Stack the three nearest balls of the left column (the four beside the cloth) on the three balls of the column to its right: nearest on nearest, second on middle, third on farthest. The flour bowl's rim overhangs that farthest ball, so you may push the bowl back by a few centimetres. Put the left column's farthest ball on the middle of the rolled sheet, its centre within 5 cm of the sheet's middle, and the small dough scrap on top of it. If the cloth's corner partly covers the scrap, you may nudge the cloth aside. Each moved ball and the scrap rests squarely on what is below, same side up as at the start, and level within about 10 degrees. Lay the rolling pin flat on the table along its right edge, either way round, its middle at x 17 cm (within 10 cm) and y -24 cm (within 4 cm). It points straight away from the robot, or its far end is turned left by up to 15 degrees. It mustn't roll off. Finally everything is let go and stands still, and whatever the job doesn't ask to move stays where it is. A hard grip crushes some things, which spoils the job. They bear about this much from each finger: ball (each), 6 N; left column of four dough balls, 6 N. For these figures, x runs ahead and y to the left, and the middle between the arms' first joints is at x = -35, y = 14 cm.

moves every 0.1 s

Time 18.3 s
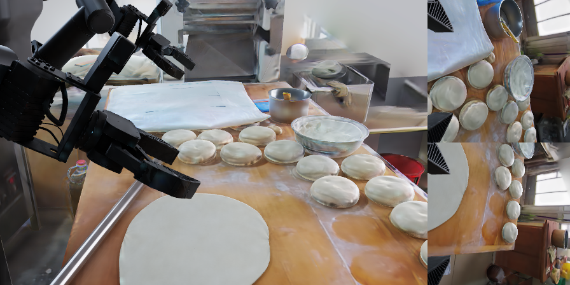C524 R493576388579556525532496405108e368567384 L484581551579558481478497402108e364570540

R493505507500496502460 L495504496501502502500
R486509514499491503460 L490507491501504504500
R476517523498485505460 L483512485502508506500
R469523529497482507460 L478515481503510507500
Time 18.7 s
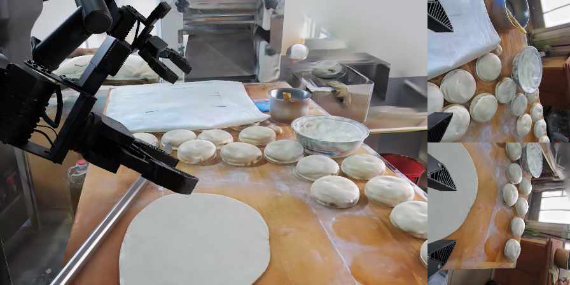C524 R489578394574558534544496410073e364563381 L480583548575562477473498404108e362568542

R461529534496478509473e475468468 L471519476504512510500
R457530538495475510484e480465464 L467522471505514511500
R455533537494475510493 L464524470506515511500
R456532539494475509500 L463526468506515512500
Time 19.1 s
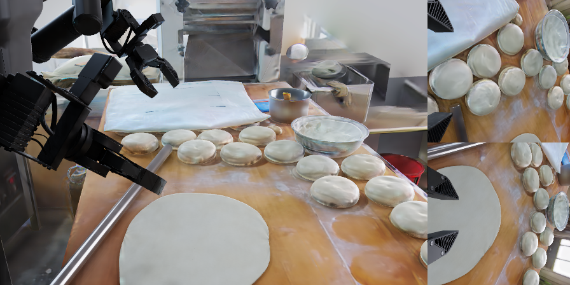C524 R471590411549570552575497434047e357550367 L466593536558575469453499412108e354560552

R455532540493474508500 L463525469507515511500
R455531541492474507500 L464523470508515510500
R458528537493476506500 L469520473506513509500
R463524534494478505500 L474517477505511508500
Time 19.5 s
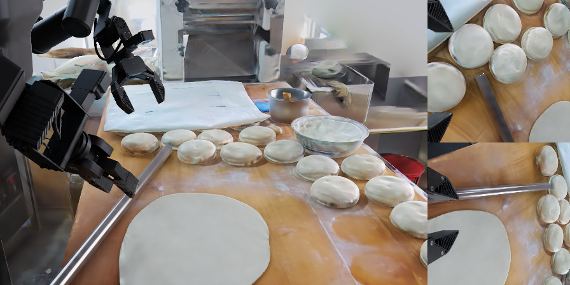C524 R456600425526578557592498461047e361542355 L454601526542584467439500421108e353553562

R472518526495484504500 L481513484505508505500
R480513519496488502500 L486508487504506503500
R490506510498493501500 L492504492501503502500
R497501504 L498501497
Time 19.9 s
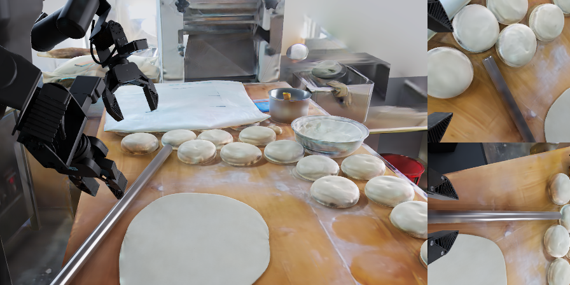C524 R447606432513582556597500478047e370539349 L448605521535588468433500426108e356551567

hold
hold
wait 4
R499509503
R499518505
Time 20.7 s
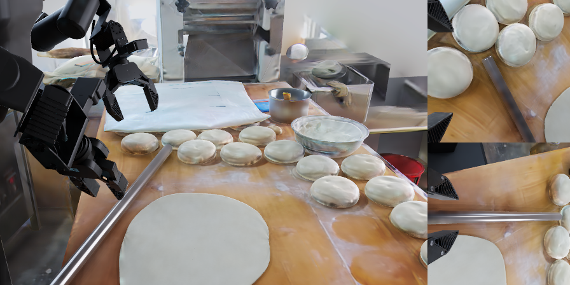C524 R447608433512582556598500478047e371540349 L448605521535588468432500426108e356551567

R500524504
R501526503
R500522501
R500517500
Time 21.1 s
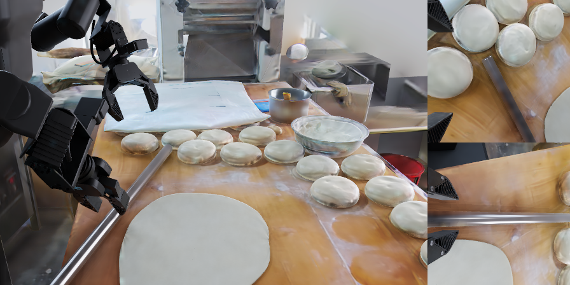C524 R447617435512582556598500478047e372542350 L448605521534588468432500426108e356551567

R501509500500501499460
R501503500500501499460
R500501500500501500463
R500501499500501500478
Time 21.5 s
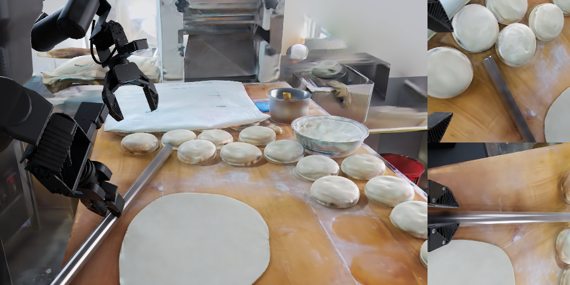C524 R447619435513582556597500478024e371543351 L448605521534588468432500426108e356551567

R500501499500500500477
R500501499500500500477
hold
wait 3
R500490499
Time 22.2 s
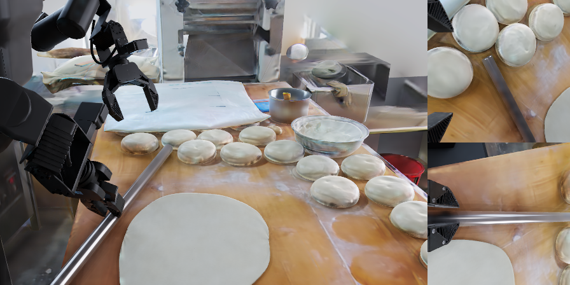C524 R447618434513582556597500477024e371542351 L448605521534588468432500426108e356551567

R500480500
R510467496500504499490
R519459490501507498490
R539471475501515497490
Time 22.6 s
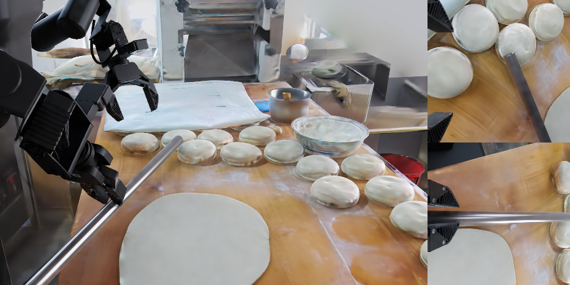C524 R452608429517582554595501468024e370543352 L448605521534588468432500426108e356551567

R552485464501521498490
R559493457500524498490
R560493459500524497490
R560493459500524497490
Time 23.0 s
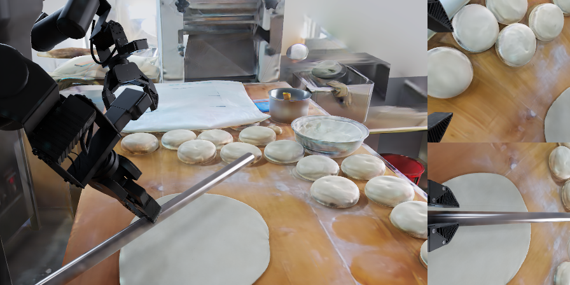C524 R473608412534583544578501438024e374552358 L448605521534588468432500426108e356551567

R561492459501524497490
R562491459501524497490 L500502499500501500500
R561491459500524497490 L501505499
R561491459500523497490 L500509499501502500500e496503494
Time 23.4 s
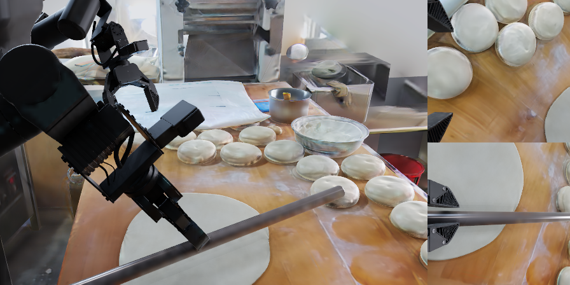C524 R495608393547583529551500414024e389562366 L449606521535588468432500427108e356551567

R561491460501523497490 L500512499501503500500e495503494
R560491461500523497490 L498515495499504501500
R558491462500522497490 L499516498500504501500
R548499471501518498490 L499515499500503501500
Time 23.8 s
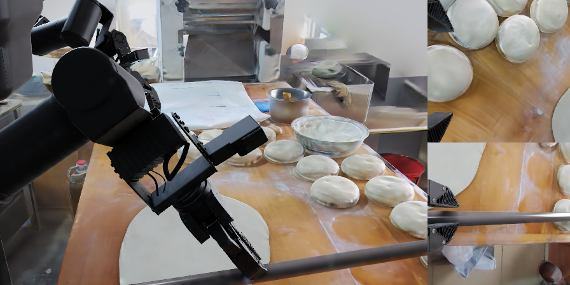C524 R516608376555583511521499402024e407567375 L449612520533588466428500431108e355551565

R540506477501514498490 L499513499500503500500
R523516489501507498490 L499510499
R511521497 L499508500
R503520500 L500504499
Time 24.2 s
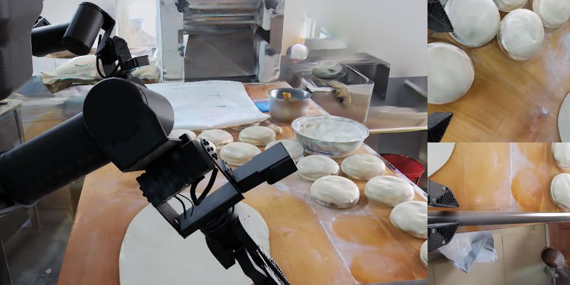C524 R524615372557582507512500401024e413568381 L449615520532588465426500432108e354551565

R501515499
R503504498
hold
hold
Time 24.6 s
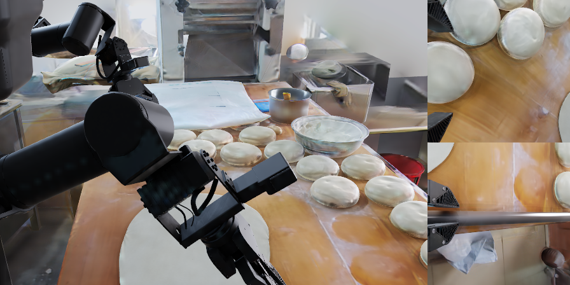C524 R524619372557582507512500401024e411569382 L449615519532588465426500432108e354551565

hold
R500500500499500500523 L500508500
R500500500499500500523 L500516500
R500500500500500500520 L498520500
R501499501500500500509 L498521500
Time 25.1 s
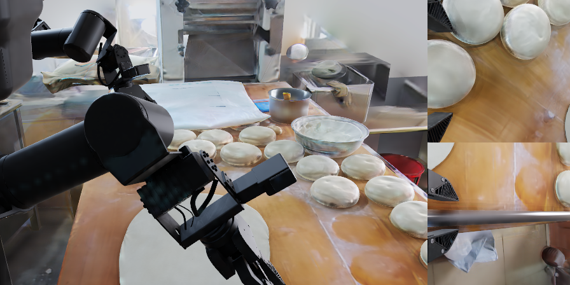C524 R524619372557582506512500401043e411569382 L449620519532588466426501432108e353551563

R501488501500500500540 L498517500
R501477501500500500540 L498512500
R492459496500499497540 L499506499500501501483
R481450493500499496536 L499503499500501501483
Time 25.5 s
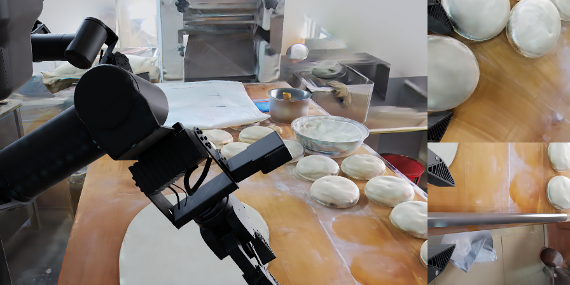C524 R521609372557582507512501401088e409568379 L449626519532588466426500432102e353552562

R460458482499499496525 L500500500500501500487
R445468479500498495515 L499499500500500500494
R433478474500499495506 L499501499
R432480474499499495500
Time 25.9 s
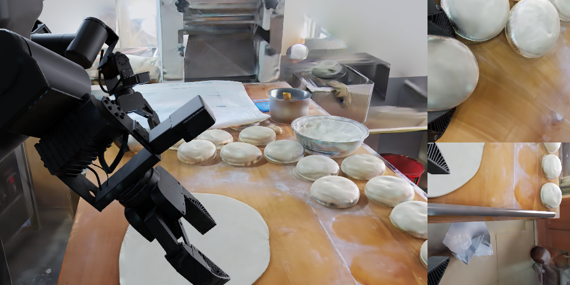C524 R499595364564576510515500401109e389566374 L449625519532588466426500433096e353552563

R430483474499499496500 L499496500
R430482474500499496500 L499491500500500500506
R432483473500500496500 L500482499
R435484474499500496500 L502475499
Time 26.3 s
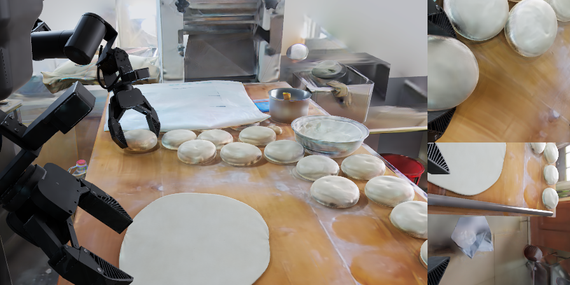C524 R473587355569571513518500402109e360560379 L448622519531589466426499432095e353552564

R449488479499501497500 L503475500
R461491483500501499500e464480517 L504477501
R481494492e480486505 L503486501
R491499493 L503493500
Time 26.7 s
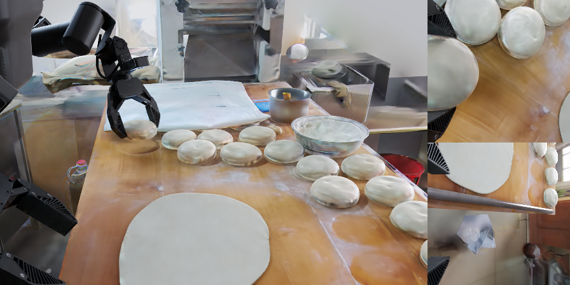C524 R461584350570570513518500402109e347555386 L448615519531589465426499432095e354551565

L502497500
L502497500
L502497500
L502498500
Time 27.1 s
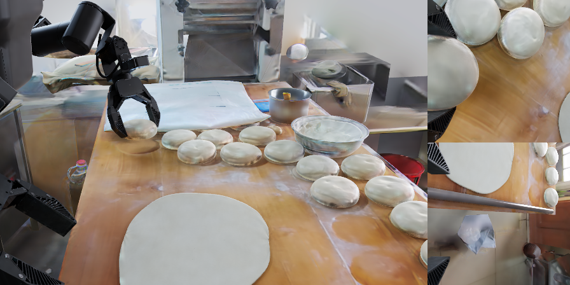C524 R460584350570570513518500402109e347554386 L448615519531589466426500432095e355551565

hold
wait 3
L509497497
L517496494
L534496487
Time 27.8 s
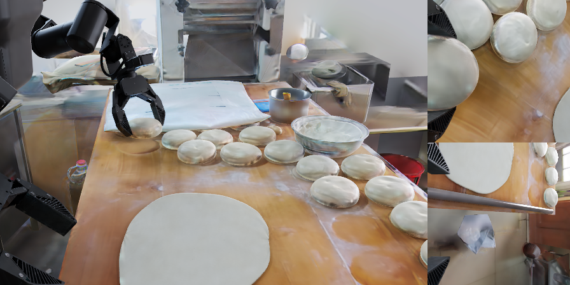C524 R461584350570570513518500402109e347554386 L454614518531589466426500432095e362554566

L545499483
L555498480
L558499479
L553499479
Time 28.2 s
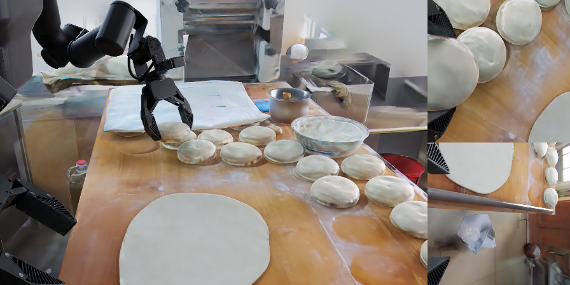C524 R461584350570570513518500402109e347554386 L474613511532589466426500432095e388563564

L546499482
L536501486
L530502488
L516507492
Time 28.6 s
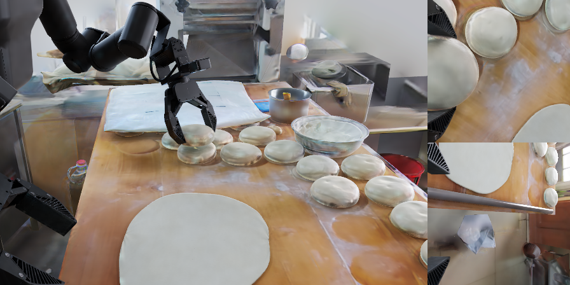C524 R461584350570570513518500402109e347554386 L488614506532588466426501433095e402564560

L506511496
L500509499
L498505499e496504495
L499502499e497503495
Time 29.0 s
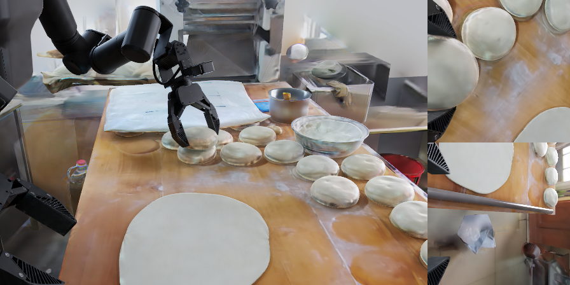C524 R461584350570570513518500402109e347554386 L490615505532588466426501433095e403565558

L497503498
L498503499
L499502499
hold
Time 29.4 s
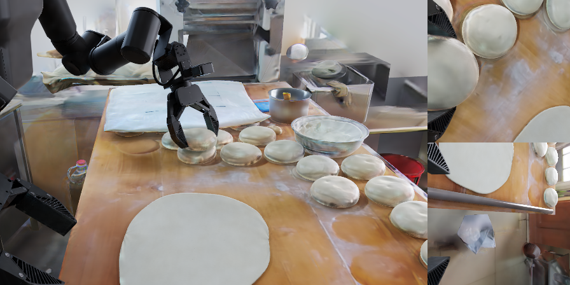C524 R461584350570570513518500402109e347554386 L489616505532588466426500433095e402566558

hold
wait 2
L500501500500500500514
L500501500500500500513
L498491502500501500511
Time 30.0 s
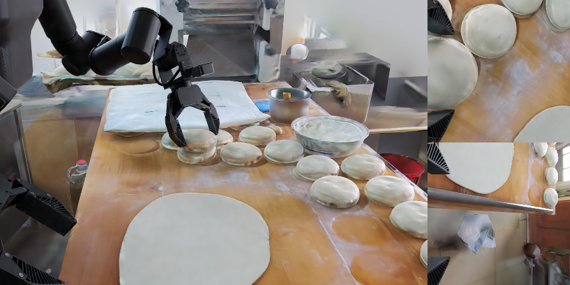C524 R461584350570570513518500402109e347554386 L489616505531588465426500433105e402565559

L496481505500501500505
L486478523
L474482539500502500500
L469498548500502501500
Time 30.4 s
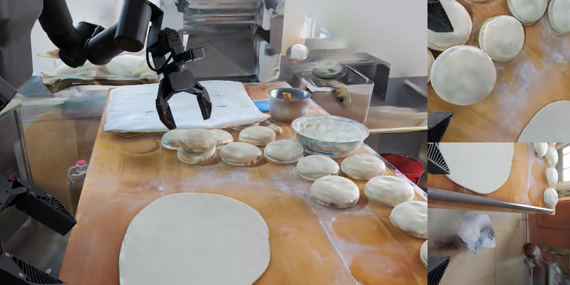C524 R461584350570570513518500402109e347554386 L482608515531588464424500435108e395561566

L469511547500502500500
L477520531
L486523516
L494515506
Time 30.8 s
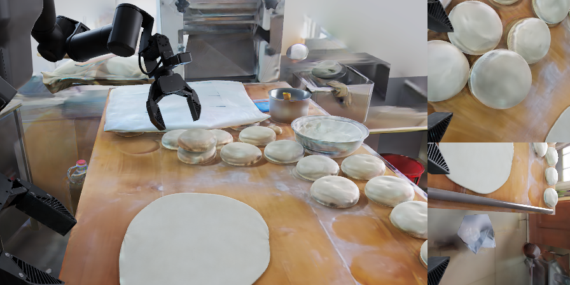C524 R461584350570570513518500402109e347554386 L475615525530588464423500436108e381558569

L497506503e496503495
Le499503496
hold
hold
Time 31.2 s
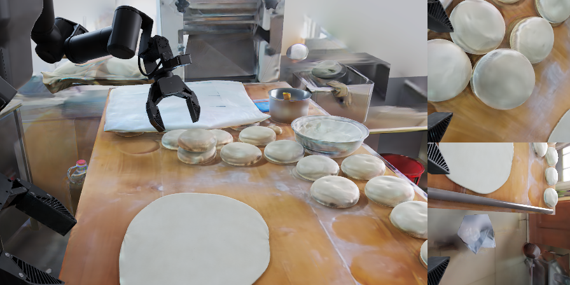C524 R461584350570570513518500402109e347554386 L475615526530588464423500436108e379559568

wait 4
L500509501
L500517502
L499521501
L499520500
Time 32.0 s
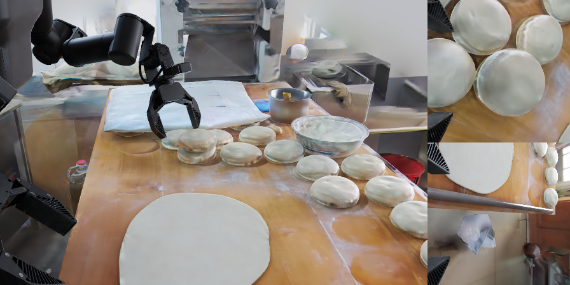C524 R461584350570570513518500402109e347554386 L475622527531588464423500436108e378560567

L498516499
L498513499
L499507498500500501484
L499503498500500501484
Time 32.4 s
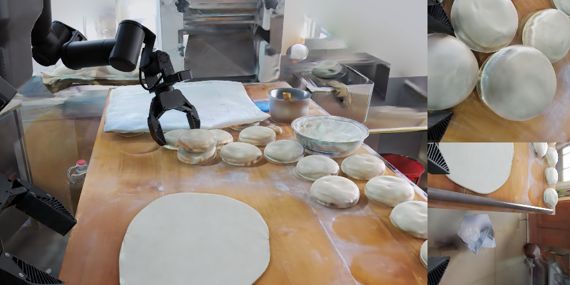C524 R461584350570570513518500402109e347554386 L475626526530588464423500436102e377561566

L500500499500501500487
L500500499500501500494
L498501499
L498501499
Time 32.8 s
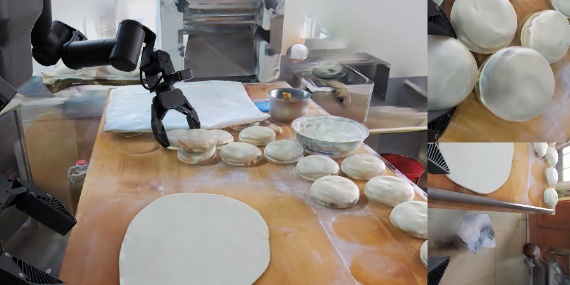C524 R461584350570570513518500402109e347554386 L475625527530588464423500436094e377561566

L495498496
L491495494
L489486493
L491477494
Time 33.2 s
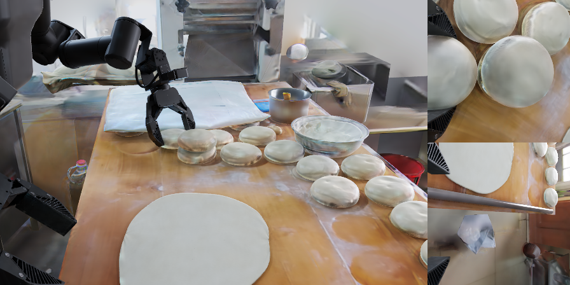C524 R461584350570570513518500402109e347554386 L472624525529589463423498436094e376560566

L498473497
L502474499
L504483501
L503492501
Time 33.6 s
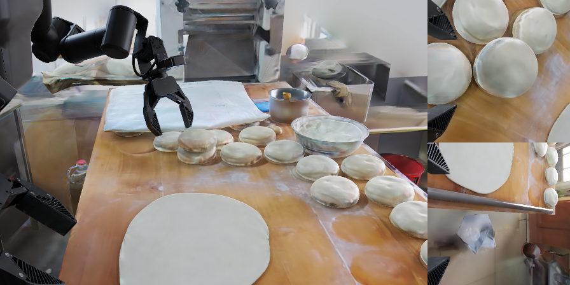C524 R461584350570570513518500402109e347554386 L471615524529588463423499436093e377558568

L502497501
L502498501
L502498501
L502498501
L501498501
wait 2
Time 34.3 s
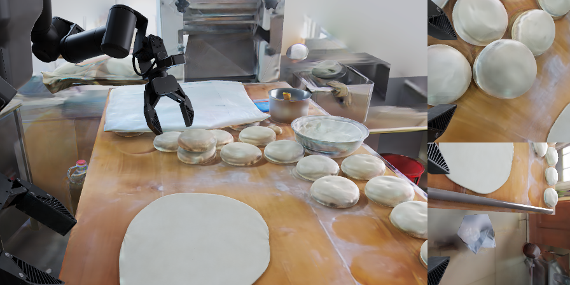C524 R461584350570570513518500402109e347554386 L471615524530588464423500436093e377558568

hold
hold
L498509499500500500516
L497517498500500500515
L496523498500499501512
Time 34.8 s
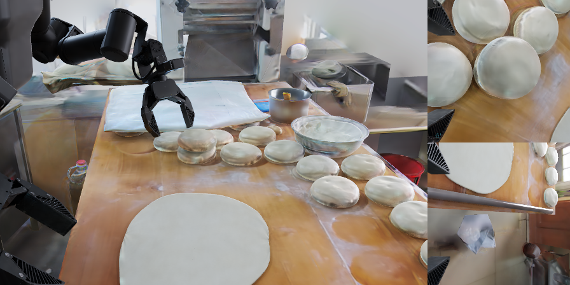C524 R461584350570570513518500402109e347554386 L471619524530588464423500436104e375559567

L497524498500499501506
L498520499
L498515500
L499508500500500500484
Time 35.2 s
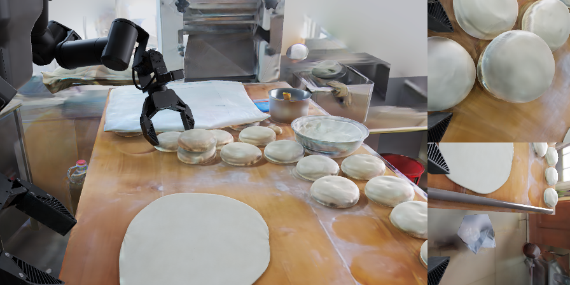C524 R461584350570570513518500402109e347554386 L471625523530588464423500436107e374560565

L498504499500500500483
L499502499500500501486
L500501499500500501494
hold
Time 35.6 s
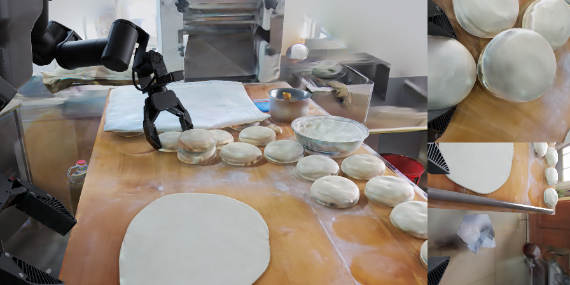C524 R461584350570570513518500402109e347554386 L470625523530588464423500436094e374560565

hold
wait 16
L499496500
L499491500
L500482500
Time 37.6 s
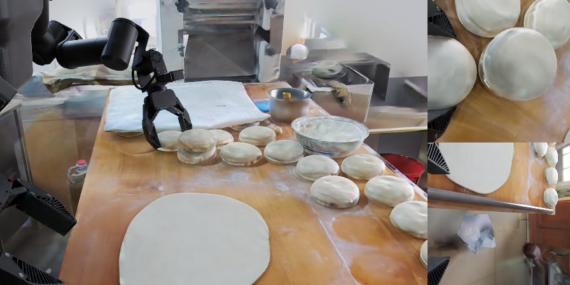C524 R461584350570570513518500402109e347554386 L469624523528589464423499436094e375560566

L503475499
L505473500
L504475501
L503485501
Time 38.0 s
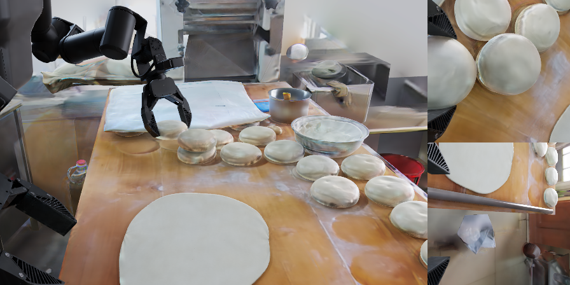C524 R461584350570570513518500402109e347554386 L469616523528589464423499436094e377559568

L503493500
L502496500
L502496500
L502497500
L502497500
L502497500
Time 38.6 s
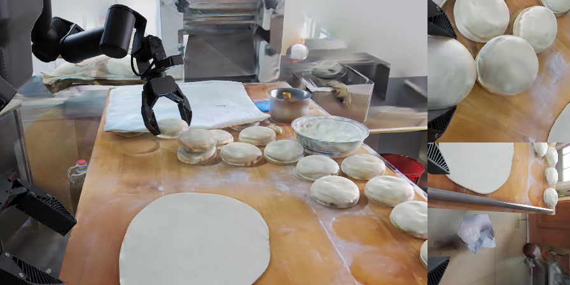C524 R461584350570570513518500402109e347554386 L470615523529589464423499436094e377558568

L502498500
hold
hold
hold
L500493500
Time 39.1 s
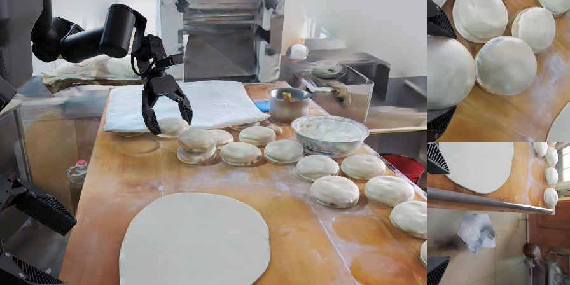C524 R461584350570570513518500402109e347554386 L470614523529589464423499436094e378558569

L501486500
L511479496
L518475492
L532478484
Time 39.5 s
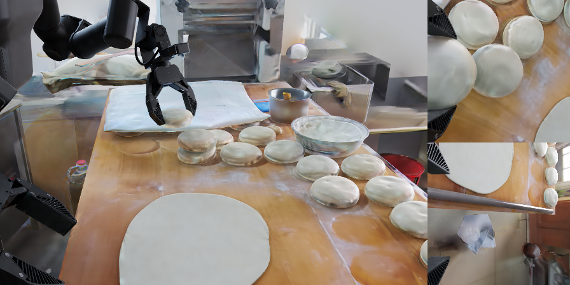C524 R461584350570570513518500402109e347554386 L475606521529589464423499436094e387558570

L542484480
L548492478
L550496476
L550499475
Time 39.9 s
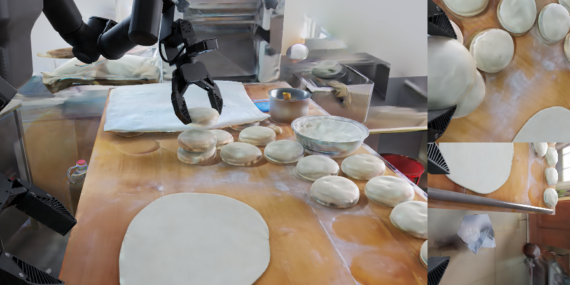C524 R461584350570570513518500402109e347554386 L494603513529589464423499436094e409559566

L551499476e546502472
L548502478e540502470
L545506477500500500500
L534514483
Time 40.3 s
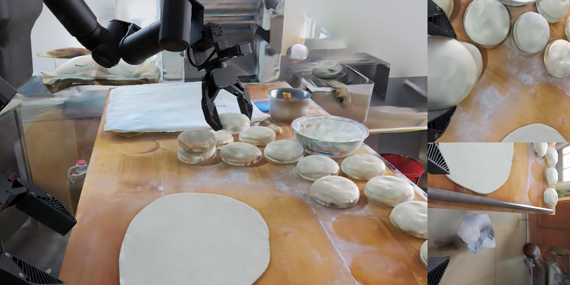C524 R461584350570570513518500402109e347554386 L513605505530589464423500436094e424559555

L526520487
L511525494
L502525497
L499520499
